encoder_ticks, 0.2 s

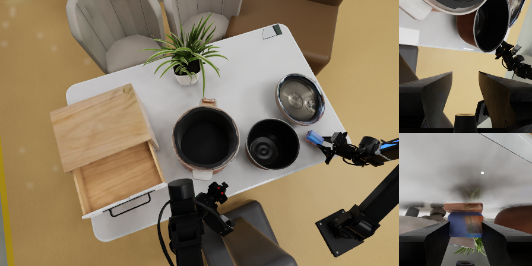R joints -58 143 57 7 -60 -81, 295 -458 47, 75 40 -52, -47 88 0, 35. L joints -14 81 61 -50 40 146, 269 84 337, 11 -66 -75, 20 -72 66, 33. Camera 271 151 1064, 26 -11 -96, -39 -92 0
1385,3674,2700,2131,1362,1130,35,1888,2973,2746,1484,2502,3705,33

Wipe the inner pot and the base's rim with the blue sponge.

1388,3711,2711,2137,1363,1124,71,1888,2973,2746,1484,2502,3705,34
